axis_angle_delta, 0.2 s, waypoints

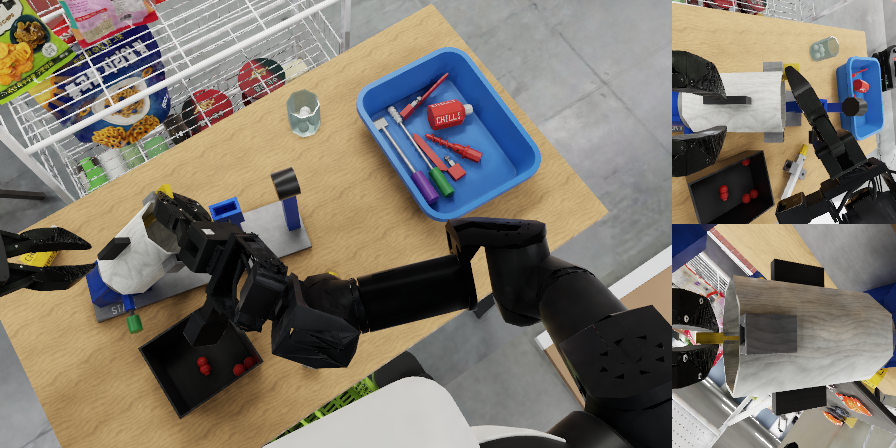R 584 7 180, 93 13 -35, 17 68 71, 11. L 555 144 209, -17 -70 -69, -97 24 -1, 26. Camera 137 6 1077, 28 -19 -94, -57 -82 0

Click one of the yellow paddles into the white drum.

right position: 0.0 0.0 0.0; rotation: 0.50 -0.50 -0.70 0.1; gripper: 2.4
left position: 0.0 0.0 0.0; rotation: -0.50 -0.45 -0.74 0.1; gripper: 2.7
